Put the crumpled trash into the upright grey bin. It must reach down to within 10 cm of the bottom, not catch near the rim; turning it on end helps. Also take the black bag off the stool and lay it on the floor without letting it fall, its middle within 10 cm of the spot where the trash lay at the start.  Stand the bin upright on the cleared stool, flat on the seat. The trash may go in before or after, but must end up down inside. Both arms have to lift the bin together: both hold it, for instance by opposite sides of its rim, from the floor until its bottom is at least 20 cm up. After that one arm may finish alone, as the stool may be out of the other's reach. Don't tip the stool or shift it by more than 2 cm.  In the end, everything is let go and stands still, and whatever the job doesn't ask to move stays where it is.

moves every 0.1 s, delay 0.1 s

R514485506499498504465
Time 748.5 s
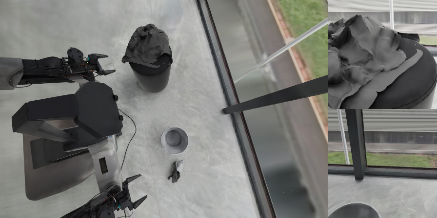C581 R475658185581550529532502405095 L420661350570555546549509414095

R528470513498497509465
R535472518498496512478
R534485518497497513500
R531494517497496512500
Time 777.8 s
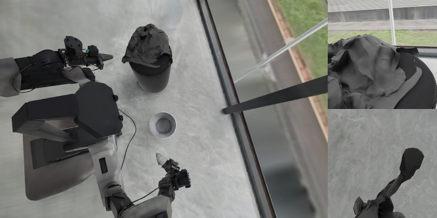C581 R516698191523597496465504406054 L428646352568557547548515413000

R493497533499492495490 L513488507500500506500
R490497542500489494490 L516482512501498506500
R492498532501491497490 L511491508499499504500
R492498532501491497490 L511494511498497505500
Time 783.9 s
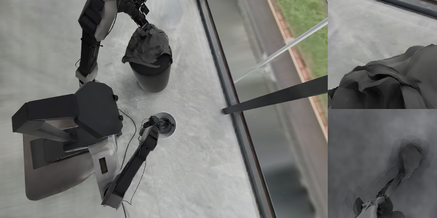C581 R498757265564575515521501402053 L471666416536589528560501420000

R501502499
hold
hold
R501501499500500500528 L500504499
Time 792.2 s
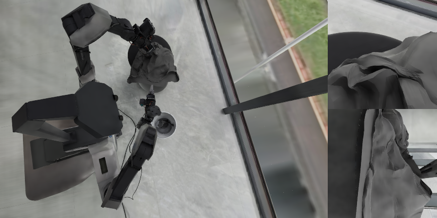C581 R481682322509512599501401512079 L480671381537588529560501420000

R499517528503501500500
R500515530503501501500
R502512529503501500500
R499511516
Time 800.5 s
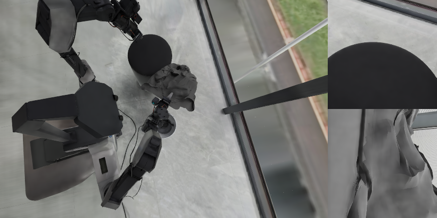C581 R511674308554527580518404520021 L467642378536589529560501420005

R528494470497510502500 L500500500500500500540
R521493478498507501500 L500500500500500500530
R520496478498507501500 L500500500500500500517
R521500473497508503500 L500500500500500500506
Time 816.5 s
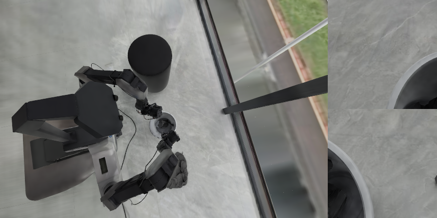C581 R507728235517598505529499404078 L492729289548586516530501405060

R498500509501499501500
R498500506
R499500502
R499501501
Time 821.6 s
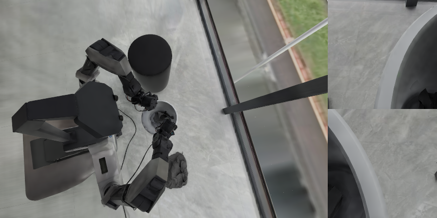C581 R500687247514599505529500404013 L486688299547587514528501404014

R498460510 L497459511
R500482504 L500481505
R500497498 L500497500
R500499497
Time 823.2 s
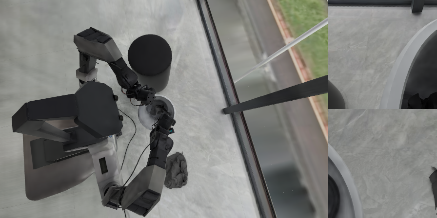C581 R499675249516599503530499404054 L484677303547587516528503404012

R500500503 L503496497498499499489
R500500502 L501497498
L500498499
hold
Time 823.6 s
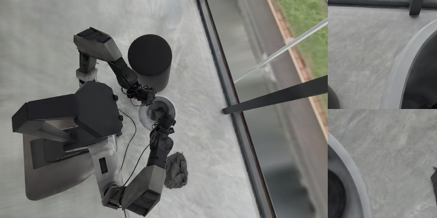C581 R499675249516599504529499404054 L485676303548586516529501404012

hold
R500485499
R501470496
R501475498
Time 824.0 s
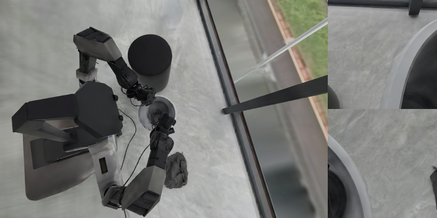C581 R499671249515599504529499404054 L485676303548587515529501404012

R503475495 L497482513498498499490
R502472488 L493464526497496498490
R503479484 L494456532496494496490
R503487484 L498458530496493496490
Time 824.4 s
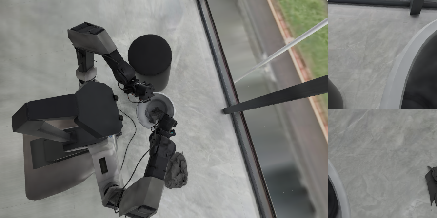C581 R500663246515599504529500404054 L482669307547587514530499405012

R502495482501500498500 L497463527496494497490
R501497487 L498478518498496498490
R501497486 L498478518498496498490
R502497485 L496475520498496499490
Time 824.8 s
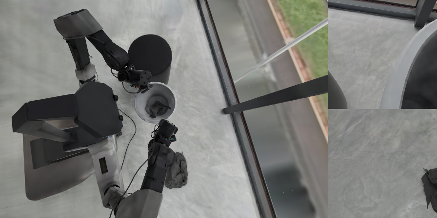C581 R500661241517598506529501404054 L481656316549586513536493407012

R502497481500500499500 L495468525497495498490
R502497487 L499477518497496497490
R502497487500501498500 L498477518498496497490
R502498486 L496475521498496499490
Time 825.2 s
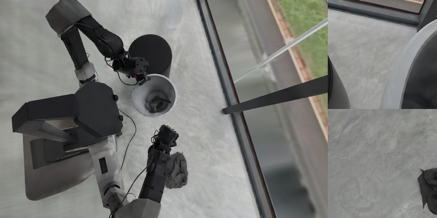C581 R501660236518598506529500404054 L479648322550586512540490409012

R501497482 L495468525497495498490
R502497487 L499477518498496497490
R502497487501501498500 L497479518498496498490
R502498485 L495477521498496499490
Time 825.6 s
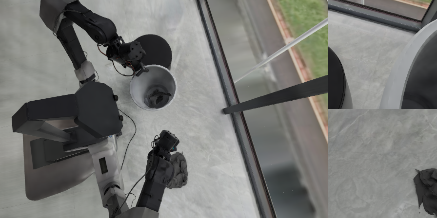C581 R501659232520598506529500404054 L477638329550586511543486411012

R501497481 L494470527498494498490
R502497486 L498478520498495497490
R502497487500501498500 L496483522498495498490
R501498485 L493485527499494500490
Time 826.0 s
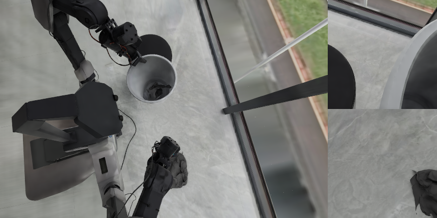C581 R501659227520598506529500404054 L475630335552585510546482413012

R501497481500500498500 L490480536500492499490
R501498487 L495485525500494498490
R501497487 L493490528500492498490
R501498485 L490494533500492499490
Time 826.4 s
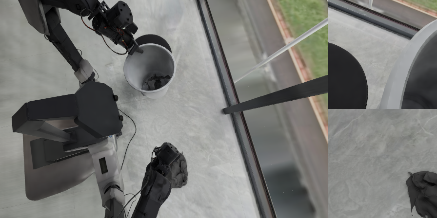C581 R502658222522597507530500404054 L472624344552585511551480416012

R502497481500501498500 L487493543502489499490
R502497486 L491494534503490499490
R501497486 L491497534503490500490
R501498485501500499500 L489500535501492500490
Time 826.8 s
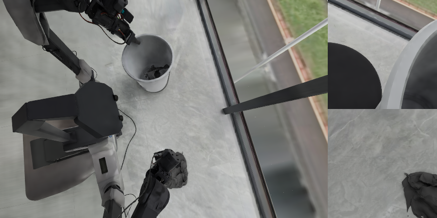C581 R502658217523597507529500404054 L469623354552585513556478420012

R501498481 L485502545503488501490
R501498486 L488502536504489502490
R501498493 L487504536502489502490
R501499498 L487504537500491501490
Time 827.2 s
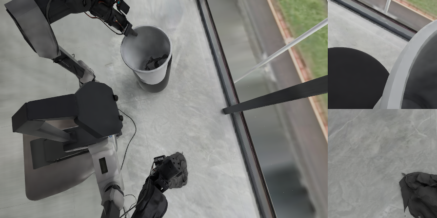C581 R502657212524597508529500404054 L465622365551584518561478424012

L484505546501488502490
L488505535502490502490
L487506533500490502490
L486505534499491501490
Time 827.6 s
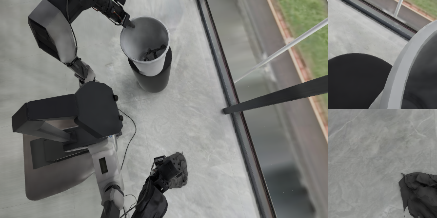C581 R503657212524597508529500404054 L461622376549584523568480430012

L483505542499490501490
L487506532499492502490
L487507532499491502490
L487505533499492501490
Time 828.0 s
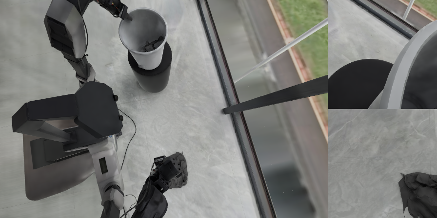C581 R503657212524597508529500404054 L457623387546584528574481435012

L486505535499492500490
L486506530498493501490
L488511523498494501490
L491514518498495500490
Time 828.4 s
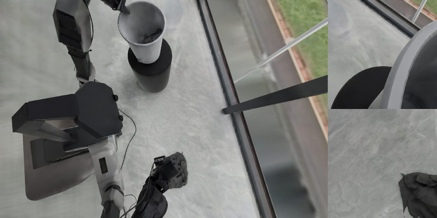C581 R503657212524597508529500404054 L453624397544584531578481441012

L493514514499496500490
L493512511499497500490
L494510509
L495509507498498500490
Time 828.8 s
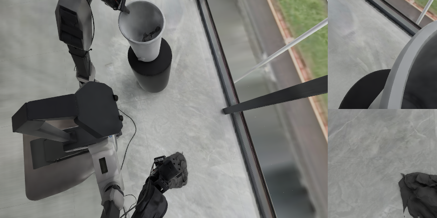C581 R503657212524597508529500404054 L452627401543584532580481443012

L495509508498497500490
L495509508499497500490
L494509508
L495507505
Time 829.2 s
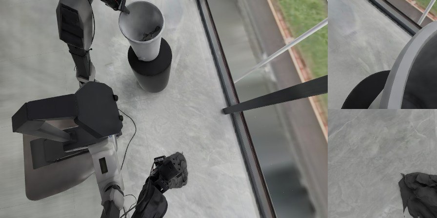C581 R503657212524597508529500404054 L451630403543584533581481444012

L497504504
L497503503
L497503503
L497503502
L497503502
L498502502
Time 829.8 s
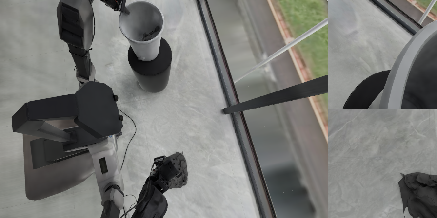C581 R503657212524597508529500404054 L450630404543584533581480445012

L498502502
L498501501
hold
hold
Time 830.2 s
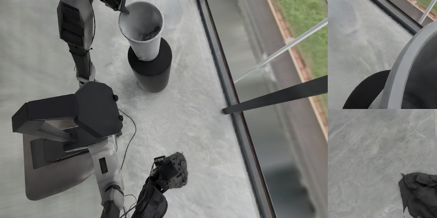C581 R503657212524597508529500404054 L450631404543584533581480445012

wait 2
L500503500
L500507500
L500506500
L500500500500500500490
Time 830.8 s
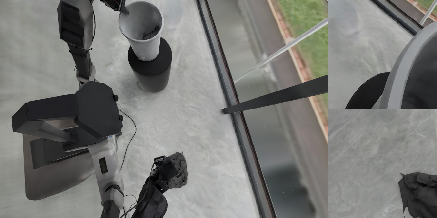C581 R503657212524597508529500404054 L450632406543584534582480446012

L500500500
hold
hold
hold
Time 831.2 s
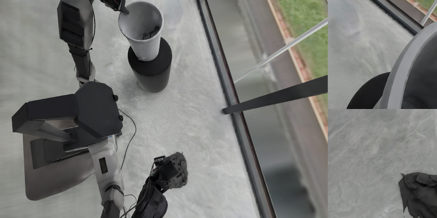C581 R503657212524597508529500404054 L449632406542584534582481446012

L500501499500500500534
L500500499500500500534
L500500499500500500526
L501500499500500500507
hold
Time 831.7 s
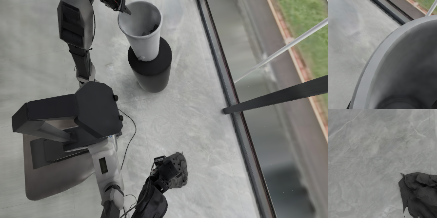C581 R503657212524597508529500404054 L449632406542584534582481446044

hold
hold
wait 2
L496486498
L491472496
